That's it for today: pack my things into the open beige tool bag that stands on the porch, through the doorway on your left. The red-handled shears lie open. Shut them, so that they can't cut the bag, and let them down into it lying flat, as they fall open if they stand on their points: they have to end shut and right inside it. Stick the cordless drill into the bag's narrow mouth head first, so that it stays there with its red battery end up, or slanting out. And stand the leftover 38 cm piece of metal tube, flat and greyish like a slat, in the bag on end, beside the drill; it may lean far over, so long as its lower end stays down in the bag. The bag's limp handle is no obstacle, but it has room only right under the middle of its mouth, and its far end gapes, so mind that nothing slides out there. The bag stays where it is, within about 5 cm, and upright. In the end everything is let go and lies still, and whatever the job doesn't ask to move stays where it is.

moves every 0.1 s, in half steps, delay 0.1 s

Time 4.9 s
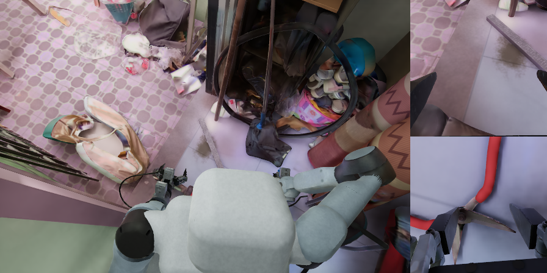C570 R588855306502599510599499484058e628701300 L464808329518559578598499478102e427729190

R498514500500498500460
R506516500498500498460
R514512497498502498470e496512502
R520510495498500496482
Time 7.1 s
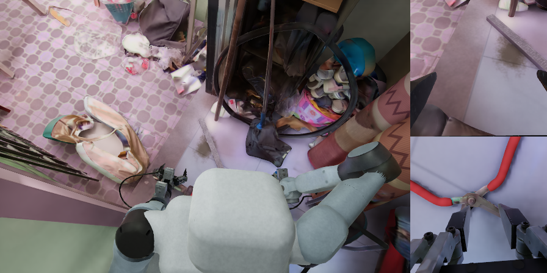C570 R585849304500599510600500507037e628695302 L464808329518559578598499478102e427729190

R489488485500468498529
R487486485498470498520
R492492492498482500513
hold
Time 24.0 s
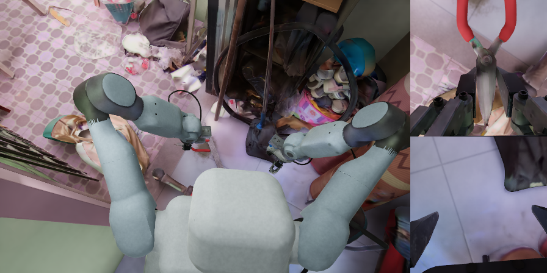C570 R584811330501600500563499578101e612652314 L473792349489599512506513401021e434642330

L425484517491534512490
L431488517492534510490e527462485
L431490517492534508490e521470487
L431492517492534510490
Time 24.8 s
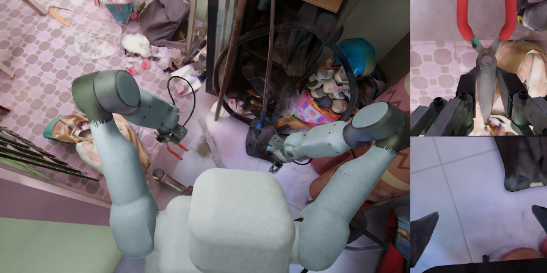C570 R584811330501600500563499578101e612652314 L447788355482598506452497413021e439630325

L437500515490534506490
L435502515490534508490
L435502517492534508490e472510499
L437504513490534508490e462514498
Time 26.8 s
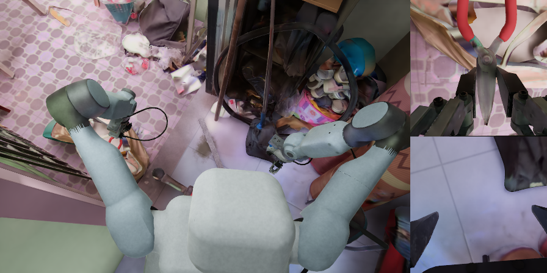C570 R584811330501600500563499578101e612652314 L395796368469595500412471538021e419645325

L452514504486534505490
L454514506486534505490
L456514506488534505490e494522506
L456514506488534505490e486522501
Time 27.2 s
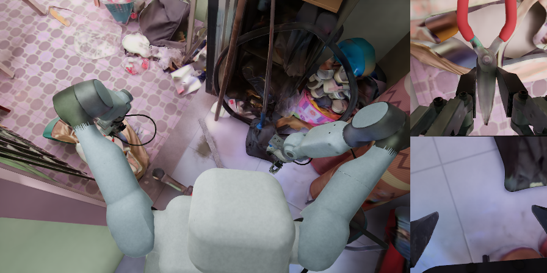C570 R584811330501600500563499578101e612652314 L388799369467594499424473560021e420648327

L462518504488534503490
L466516506488534503490
L462514502486534503490
L462514502486536505490e480522497
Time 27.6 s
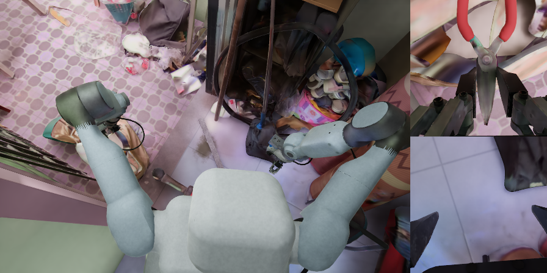C570 R584811330501600500563499578101e612652314 L381802371465594500443479580021e419652328

L462512502488536505490e472522493
L472516503488532503490
L474514503486534503490
L470512503486536505490e488520499
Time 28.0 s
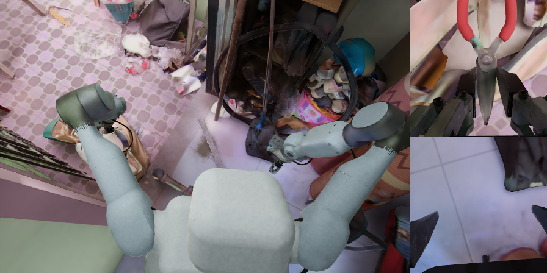C570 R584811330501600500563499578101e612652314 L376805371463593501467486593021e417655329

L468512501486534505490e478520495
L478516501486532503490
L480516503486534505490
L476512501486536505490e492518500
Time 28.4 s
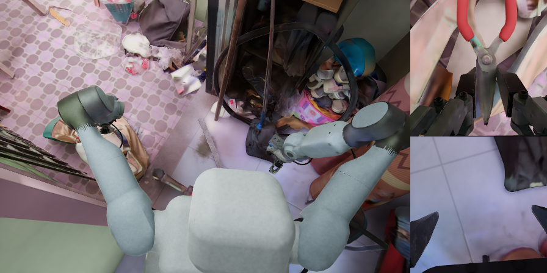C570 R584811330501600500563499578101e612652314 L372808372460592502494495600021e416659329

L476512497486536505490e480516493
L484514497486532503490
L490514500486532503490
L488506501492520506490e484512493
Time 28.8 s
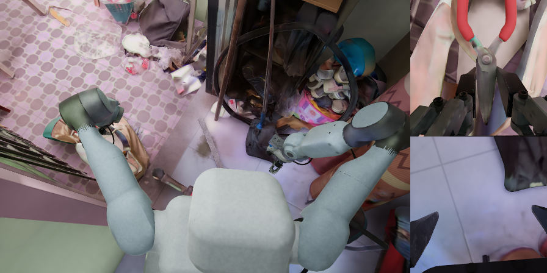C570 R584811330501600500563499578101e612652314 L369810371459591503520506598021e415662329

L486506499492520506490e480512491
L494512500488528503490
L494514502486536505490
L490512500486536505490
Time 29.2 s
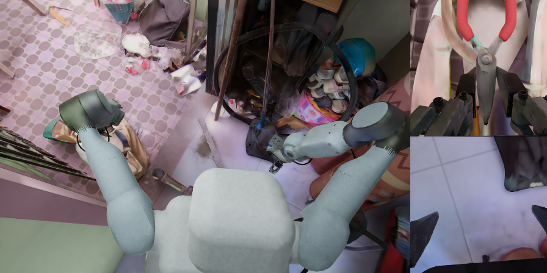C570 R584811330501600500563499578101e612652314 L368812372456590504539514591021e415664330

L490508496490518504490
L492502496
L492498500
L494498500
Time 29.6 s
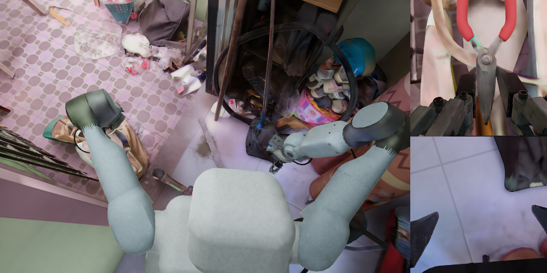C570 R584811330501600500563499578101e612652314 L368814371456590505549520585021e418665331

L494498500
L494498500
L496500500
hold
hold
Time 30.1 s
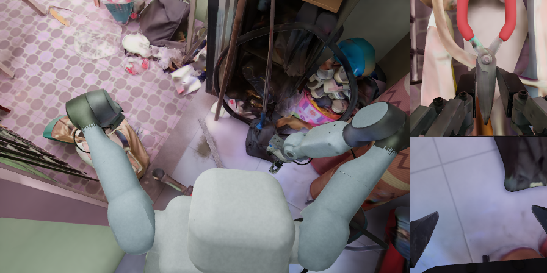C570 R584811330501600500563499578101e612652314 L367813371455589504549520585021e418666331

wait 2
L488526493
L477554487
L479554483
L484556489496494496490
L488564499494492492490
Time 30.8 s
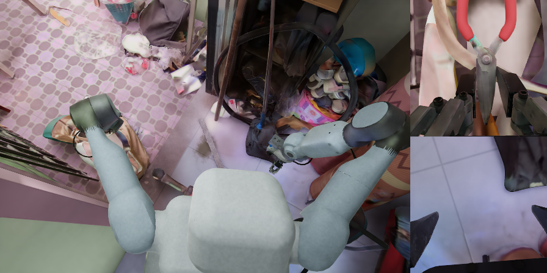C570 R584811330501600500563499578101e612652314 L363822368455589503548521585021e417674332

L486556501494496494490
L482554499494496496490
L488556501494494494490
L488554503494494494490
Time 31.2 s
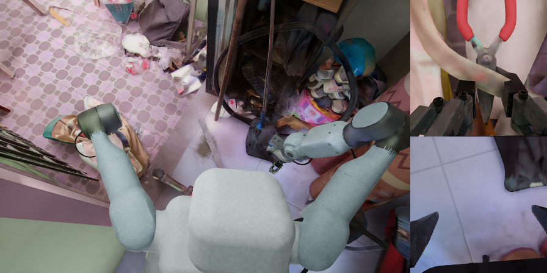C570 R584811330501600500563499578101e612652314 L361834368460592497546523586021e416687331

L488532503496496498490
L484524499496496500490
L484524497
L484526495498498500490
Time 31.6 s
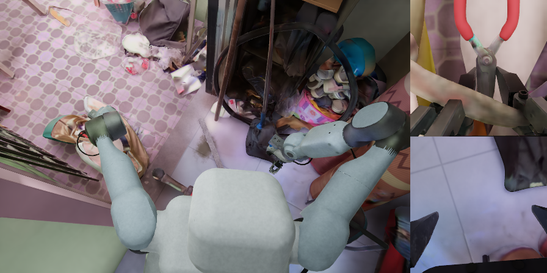C570 R584811330501600500563499578101e612652314 L361841369463593493544524587021e417698329

L486522493
L486516493498498500490
L488508493
L488508493
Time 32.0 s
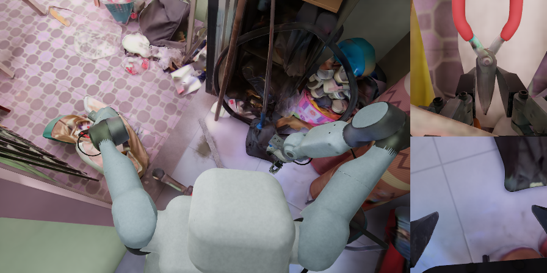C570 R584811330501600500563499578101e612652314 L360845369464593492543524587021e417704328

L488512495
L488514495
L488512495
L490506494498500500514
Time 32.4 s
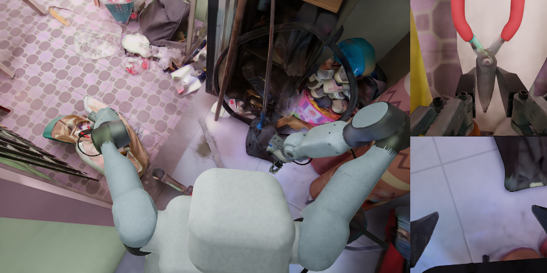C570 R584811330501600500563499578101e612652314 L359847369464593492543524587021e417708326

L492502494498500500510
L494500496500498500508
L500502496
L500502496
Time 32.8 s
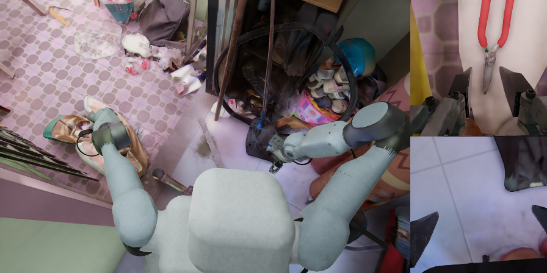C570 R584811330501600500563499578101e612652314 L357847369464593491543525587030e417709326

L502502496
L502502498
hold
hold
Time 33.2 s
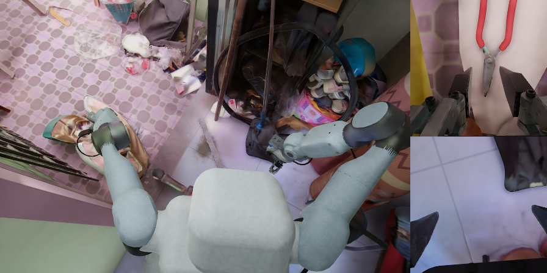C570 R584811330501600500563499578101e612652314 L357847369464593491543525587030e417708326

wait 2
L506468500504504504500
L514436501508508508500
L524418497508508506500
L526422491508508506500
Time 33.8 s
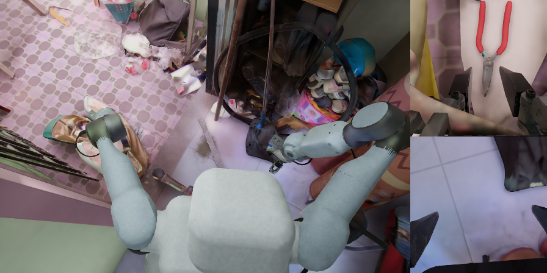C570 R584811330501600500563499578101e612652314 L358839370460591497545523587030e416696329

L522422491508508508500
L524422491508508506500
L545444486510492500500
L563466477512476495500e500442496
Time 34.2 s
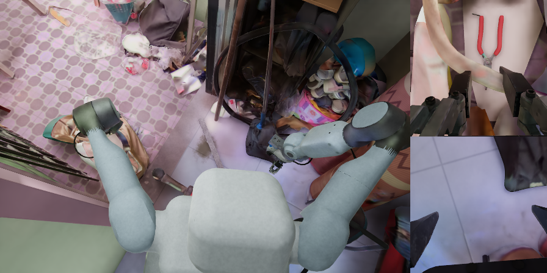C570 R584811330501600500563499578101e612652314 L363824369455589504546519587030e416676331

L555484476508480494500
L557488485508484494505
L569490489510480494505
L576492491510478492500
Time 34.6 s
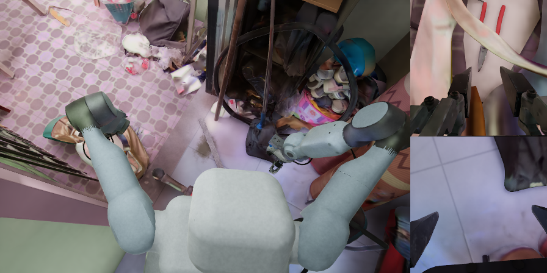C570 R584811330501600500563499578101e612652314 L373820365457590504532511594032e416668331

L574494491508480494500e486484489
L574494493508480494500e488488491
L582496494510480492500
L552496498506488496500
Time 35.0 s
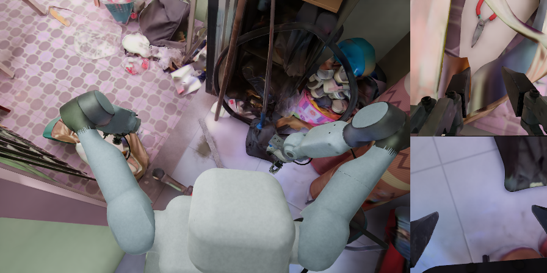C570 R584811330501600500563499578101e612652314 L388819364460591504517504598034e414665329

L554500496506488496506
L562498497508484496506
L582500494508482494500
L550500496506490496500
